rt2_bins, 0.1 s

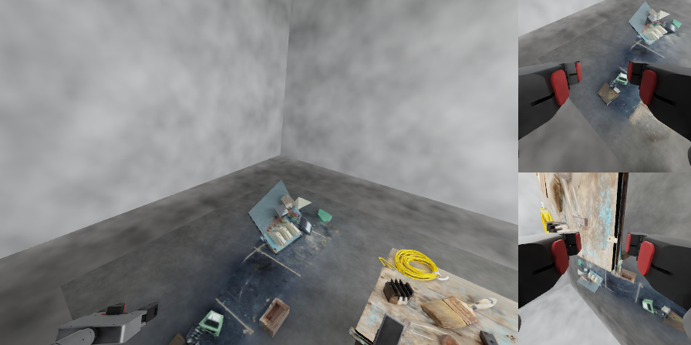R 583 -440 19, 52 -46 -72, -53 49 -69, 106. L 702 437 -8, 74 4 -67, 2 -100 -3, 106. Base. Camera 121 1 824, 92 -2 -40, 0 -100 3

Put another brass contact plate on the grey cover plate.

0 127 129 127 128 128 128 0 128 128 128 128 128 128 0 128 128 128
